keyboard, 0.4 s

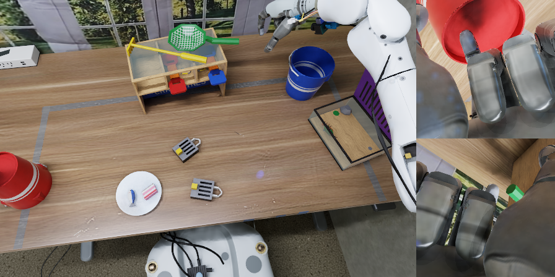R 162 533 589, -4 100 1, 13 2 -99, 53, tips -63 -131 235, -59 -195 236, -23 -143 136, -2 -144 133, 17 -150 125. L -537 610 181, -17 98 -2, -8 0 100, 34, tips -79 141 219, -80 186 221, -45 148 126, -24 151 123, -4 157 116. Camera 772, 0 89 47, 100 1 0

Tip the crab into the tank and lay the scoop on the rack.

R> a43 f4 w21 e2 j3 x1 L> x1
